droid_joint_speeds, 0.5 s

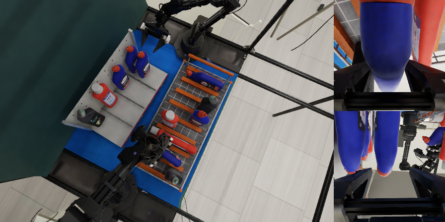R joints -82 -28 63 84 76 52, 161 -246 216, 1 97 -23, -100 0 -7, 60. L joints -12 -10 27 -21 70 -83, -133 184 165, -34 1 -94, -20 -98 6, 44. Camera -139 164 1029, 9 -19 -98, -90 -44 0

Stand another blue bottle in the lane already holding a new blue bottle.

[0.43, -0.14, -0.37, -0.23, -0.16, 0.60, 0.03, -0.05, -0.03, -0.14, 0.37, 0.07, 0.17, 1.00]
